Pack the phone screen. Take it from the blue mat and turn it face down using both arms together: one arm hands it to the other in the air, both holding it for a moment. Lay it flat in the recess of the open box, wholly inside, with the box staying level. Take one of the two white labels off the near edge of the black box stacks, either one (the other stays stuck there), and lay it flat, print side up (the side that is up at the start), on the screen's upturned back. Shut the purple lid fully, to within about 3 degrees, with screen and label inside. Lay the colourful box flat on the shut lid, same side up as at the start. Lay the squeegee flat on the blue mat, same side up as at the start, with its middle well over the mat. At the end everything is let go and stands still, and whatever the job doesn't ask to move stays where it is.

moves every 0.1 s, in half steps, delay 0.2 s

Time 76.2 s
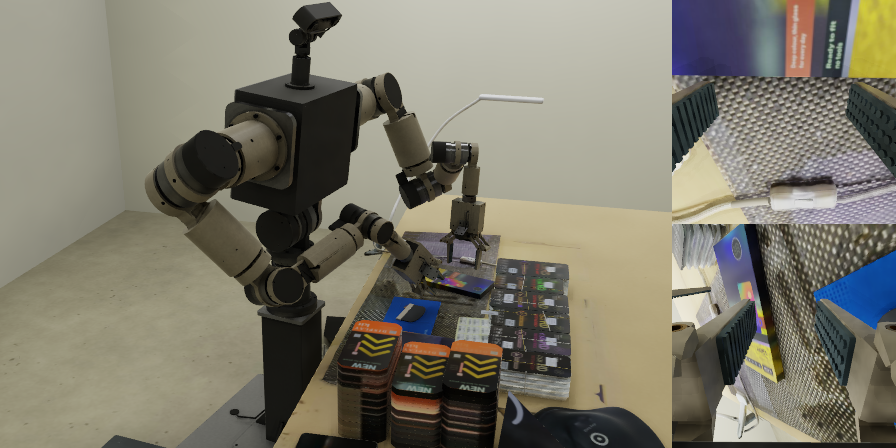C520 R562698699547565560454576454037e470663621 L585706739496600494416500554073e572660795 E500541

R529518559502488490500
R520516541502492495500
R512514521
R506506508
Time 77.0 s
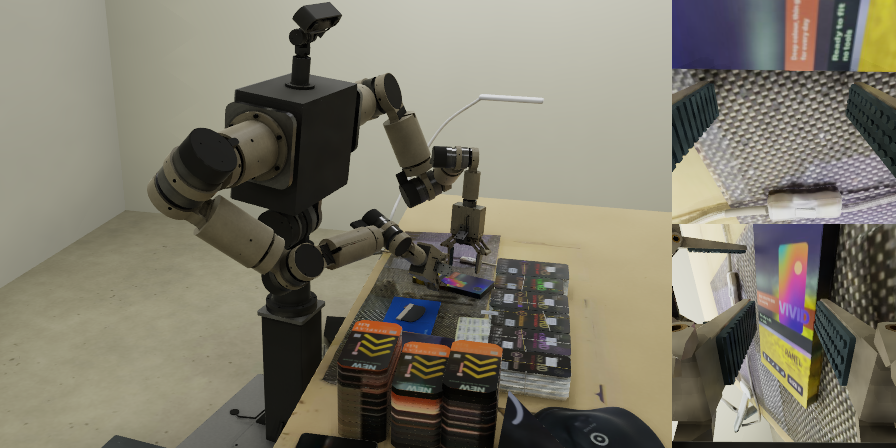C520 R570701717544556570470583453037e479654627 L585709740496600495416500554073e572660798 E500541

hold
hold
hold
hold
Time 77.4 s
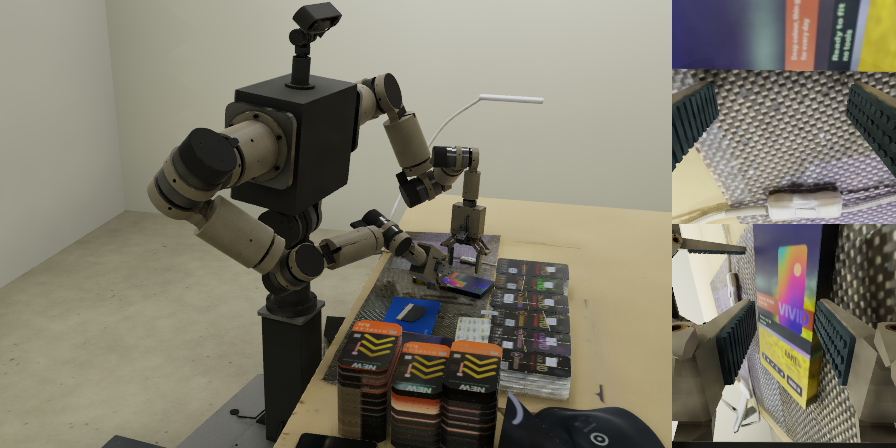C520 R570701717544556570470583452037e480654627 L585709740496600495416500554073e572660798 E500541

hold
R501508502500502500500 L500508500
R502514504500504500500 L500516500499502498500
R500516504 L500518500
R500518504501504502500e505494497 L498516501
R503512505e510490493 L497510499
R502506504 L496504497
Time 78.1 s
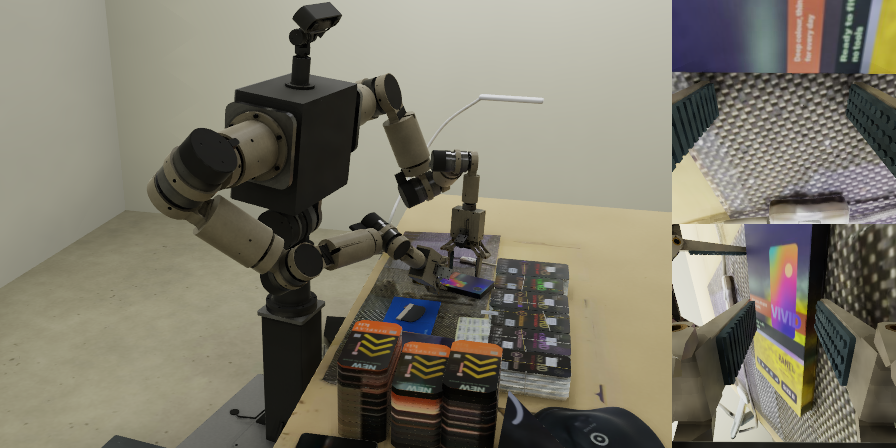C520 R570704718546556569469583454037e479654628 L585712740497600494416501555073e571661799 E500541

R502502504 L497502495
R504500503 L497502495
R504500503 L496500497
R502500504e513488491 L496500497
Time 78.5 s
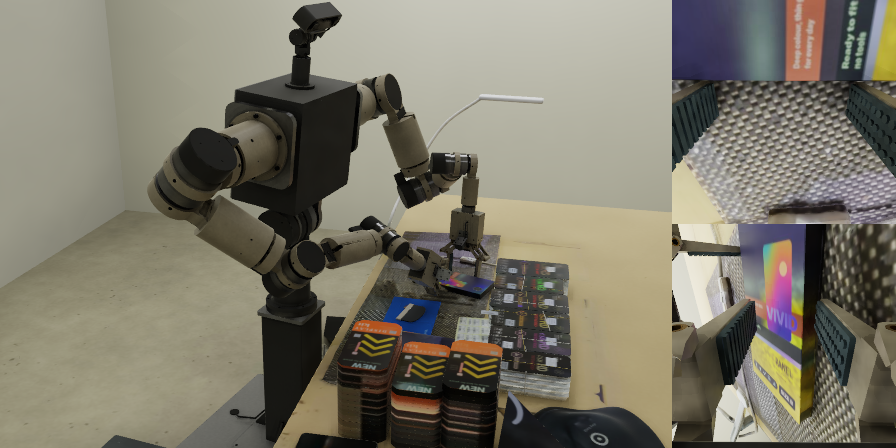C520 R571705719546556569468583454037e481653628 L585713740497600494416501555073e571661799 E500541

Re513488489
hold
hold
hold
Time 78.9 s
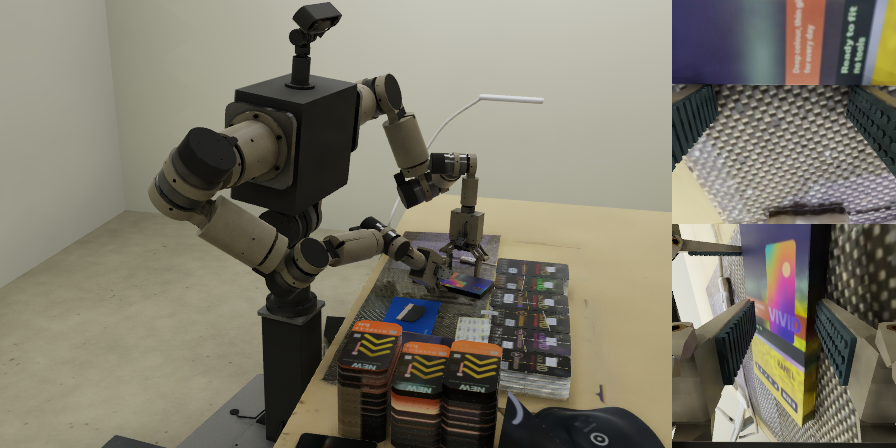C520 R571705719546556569468583454038e482651627 L584713739497600494416501555073e570661799 E500541

R501500502 L499500498
R502500504 L498500496
R502496499 L496496493
R499492494 L495492489
R495482485496498502500e512494470 L491484482496500502500
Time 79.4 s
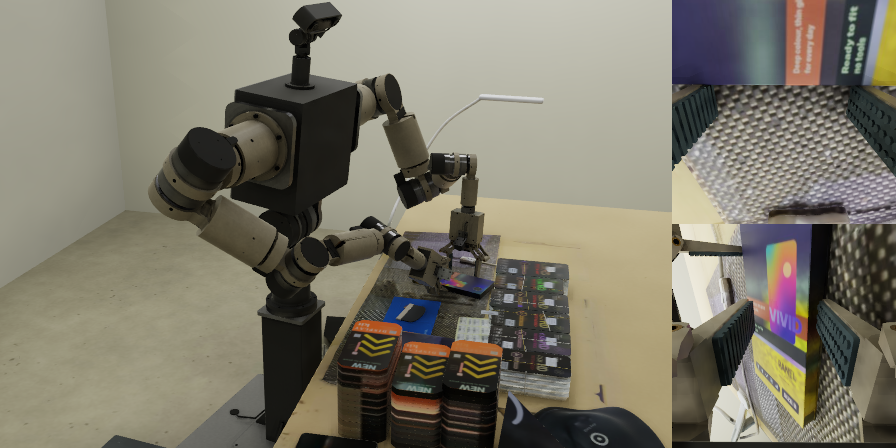C520 R571705719546556569468583454040e482651627 L584713739497600495416500555073e571661798 E500541

R491476478e514490460 L488478475493500504500
R489484463495496503500 L483482461492496506500
R485490452491494504500 L478488451490496507500
R482490442489494505500 L473492440487494506500
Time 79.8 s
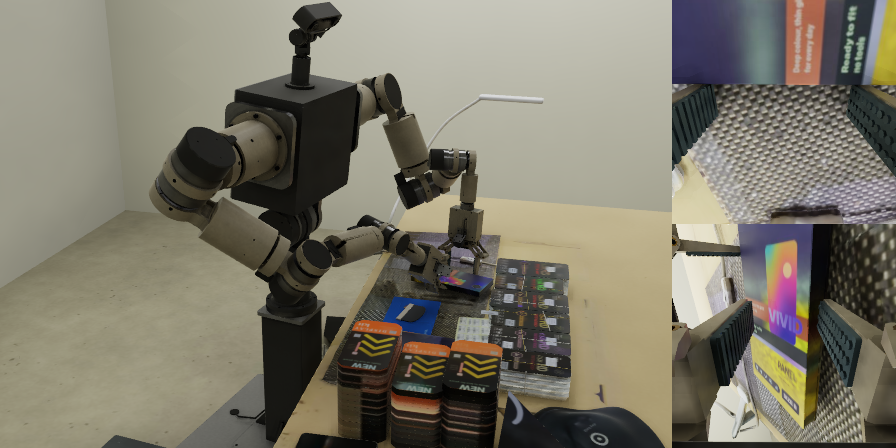C520 R569702715544559568468581451040e484650620 L582709735495600492416500554073e570661795 E500541

R479492435488494508500 L469494433487494509500
R480492432490494507500e494502456 L467492429487494509500
R479492430489494505500e489506461 L467492429486492507500
R476492434489494505500 L467494429484494508500
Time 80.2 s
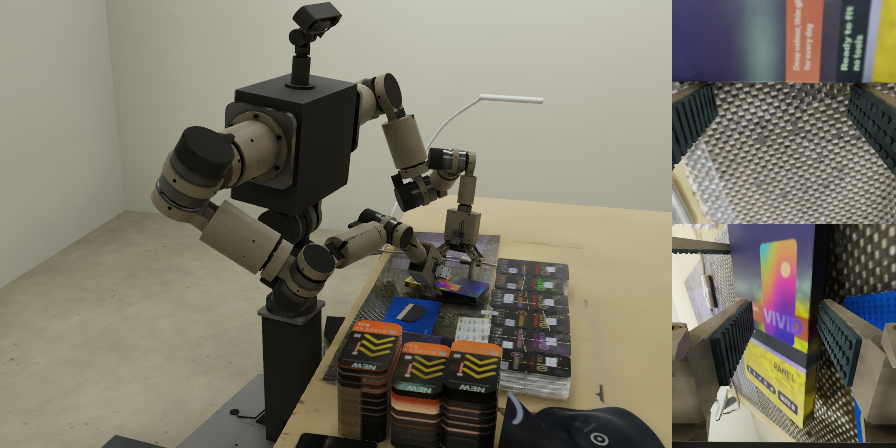C520 R565700702537567565466574442040e485648609 L576707721490598482413500550073e568662788 E500541

R478492433487494506500 L467494429485494510500
R478492433487494506500 L467494429487494509500
R478492433487494506500e489506478 L465494430484492508500
R478496433487494506500e488512488 L465496430484492508500
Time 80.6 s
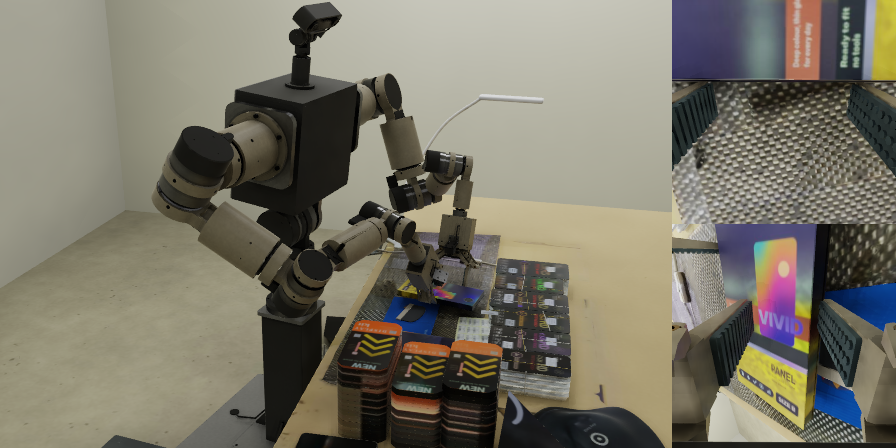C520 R559699686530575559466567434041e484647600 L569706706485594471411500546074e563663782 E500541

R476496438487494506500 L466498432484494508500
R477496435485494505500 L467498429482494509500
R479498435485494505500 L465498430482494509500
R478500433485494505500e492506493 L465498430482494509500
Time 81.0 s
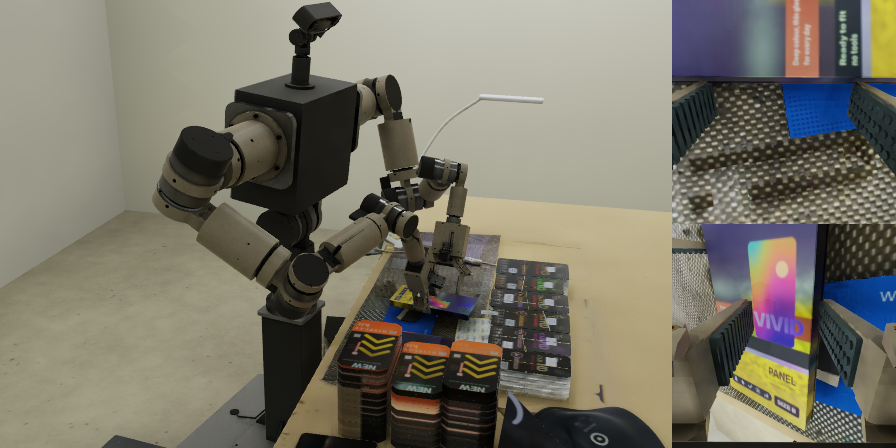C520 R553699671523582552466557425041e483647595 L562705690482589458409501540074e557665777 E500541

R476500434485494505500e491514500 L465500428482494509500
R476500438486494507500 L465502430481494507500
R477502435486494507500 L465502430479494508500e478508495
R477502436485492505507e495504494 L465502430481494507500e484506495
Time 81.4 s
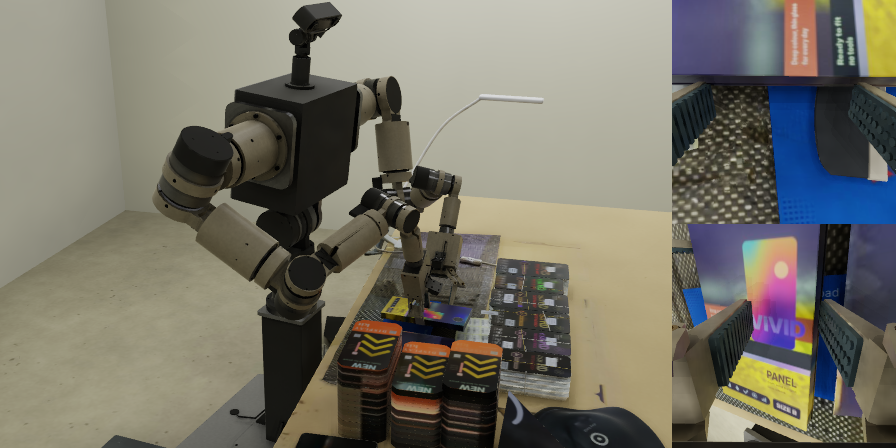C520 R548699655517590541467545417041e482647591 L555705674479580444407500536075e550667773 E500541

R476502438485492505500e494510501 L466500432481494507500
R479502448487496504500 L471502441483494506500
R484502454488496504500 L475502450487496504500
R488508466494496501500 L480508463491496504500e496498491
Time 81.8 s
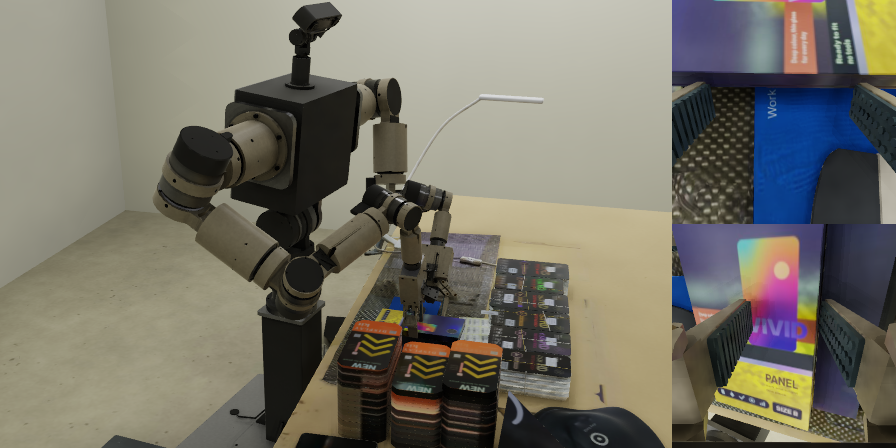C520 R542700641510595530470532410042e481647589 L548705658478570432405501531076e545668771 E500541

R491514478497498499500e487522509 L487514473e503498496
R494514487e489524519 L491514482
R497512495501498502500 L493510490
R499506498 L496504496
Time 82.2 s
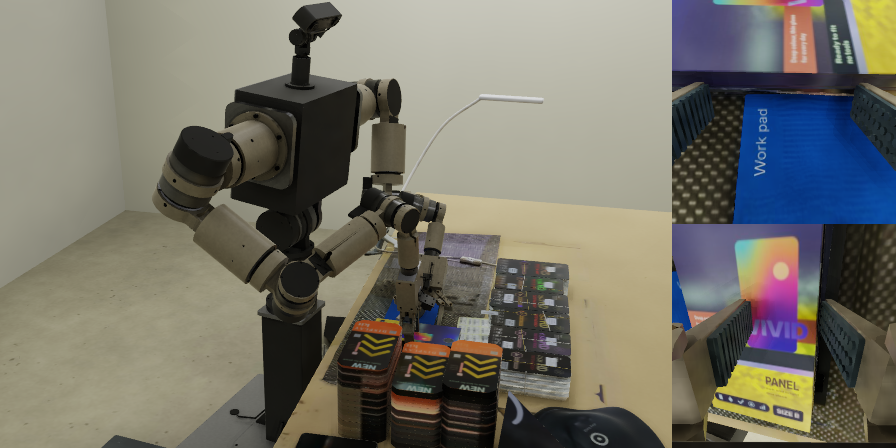C520 R540702633509596525472527408042e479648588 L545708651479565427404500528077e543668769 E500541

hold
hold
hold
hold
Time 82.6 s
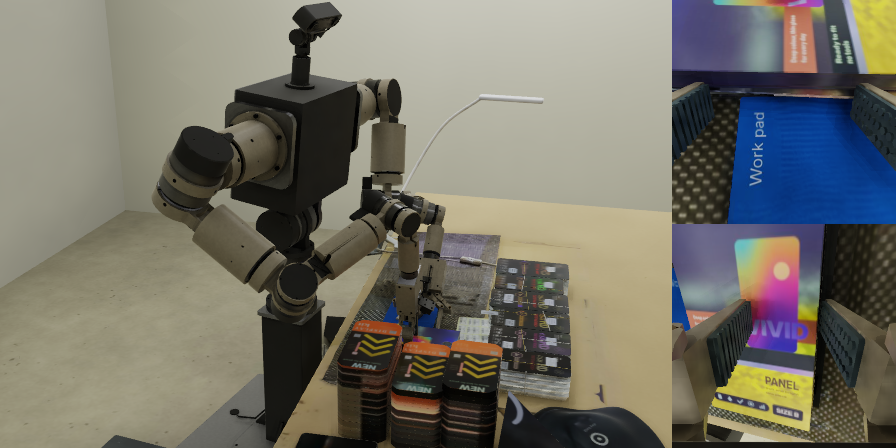C520 R539703632508596526472527408042e478649588 L544709650479566428404500528077e542668769 E500541

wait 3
R500500500500500500514 L500500500
R499502498 L501502502
R497502490500500500496 L503502510
R494502483500500500490e488514504 L504502518
R492484479500500500504e493510504 L506484521
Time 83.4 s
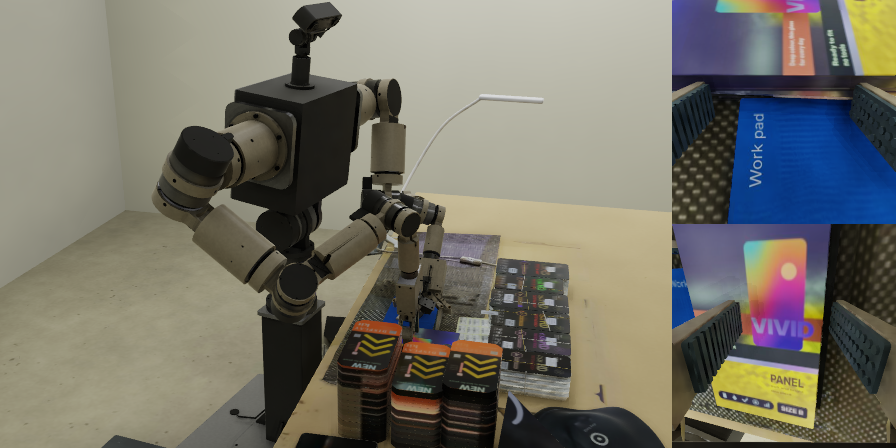C520 R539703632508596526472527408053e478649588 L544708650478565427404500528076e542668769 E500541

R493466481502500499509 L507468523
R497450481502500499522 L505452520
R496440484500500500517 L504440518
R499456489499500498517e512494510 L505456511
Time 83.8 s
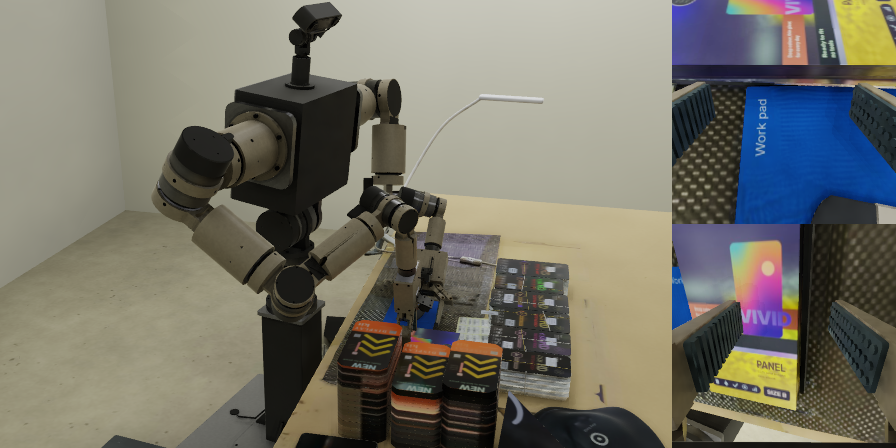C520 R538698628508596526472527408056e478650587 L545703655478565427404500529076e544669772 E500541

R501474493500500500508e508504516 L503474505
R500488500 L502488504
hold
hold
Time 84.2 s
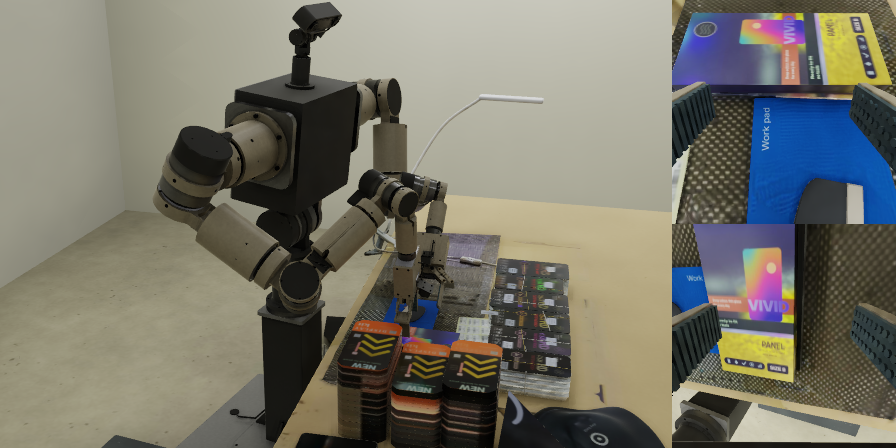C520 R537690625508596526472527408074e480647588 L546695657478565427404500529076e545669772 E500541

hold
hold
hold
hold
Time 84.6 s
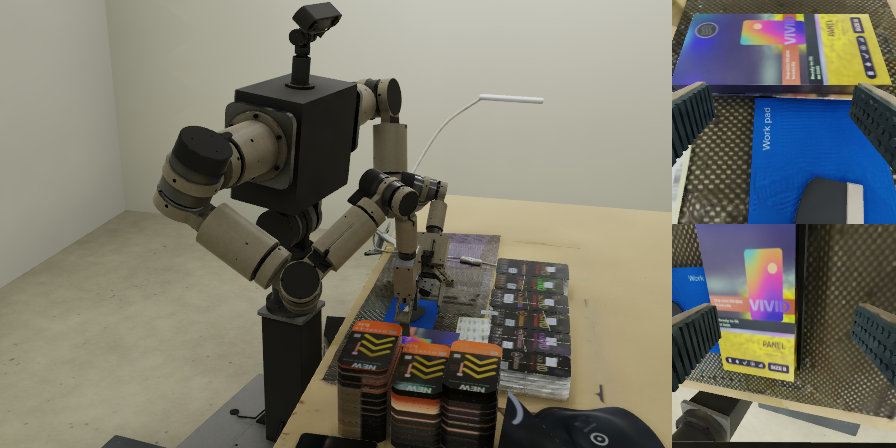C520 R537689625508596526472527408075e480647588 L546695657478565427404500529076e546669772 E500541

hold
hold
hold
hold
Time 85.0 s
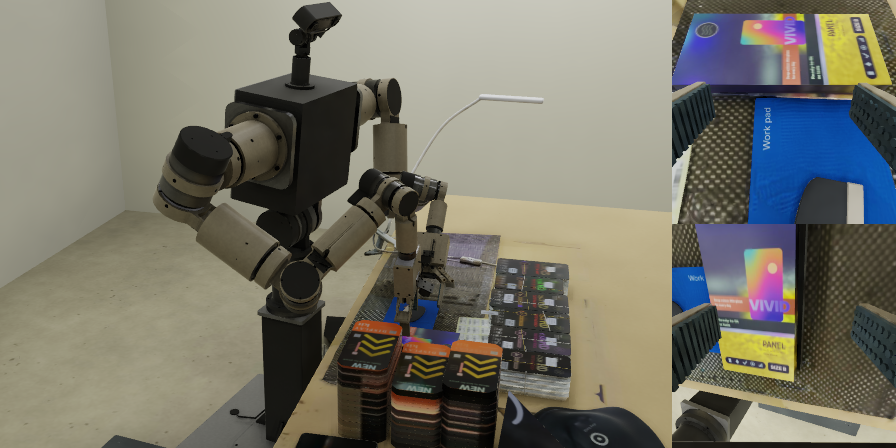C520 R537689625508596526472527408075e480647588 L546695657478565427404500529076e546669772 E500541

hold
hold
hold
hold
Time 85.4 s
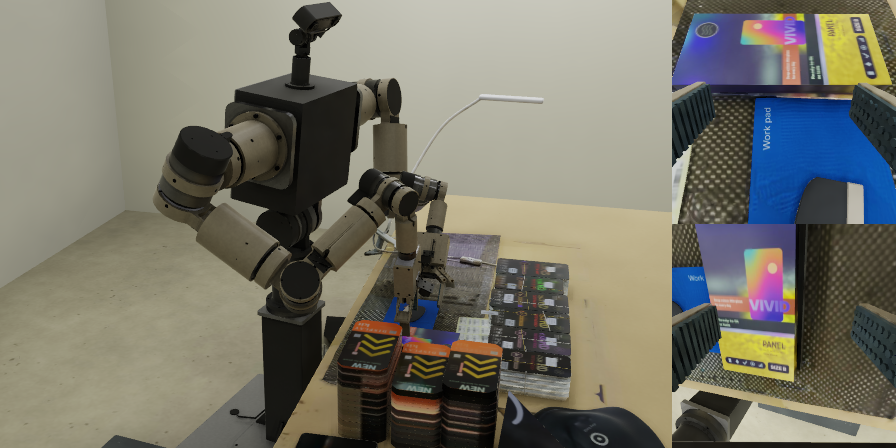C520 R537689625508596526472527408075e480647588 L546695657478565427404500528076e546669772 E500541

done
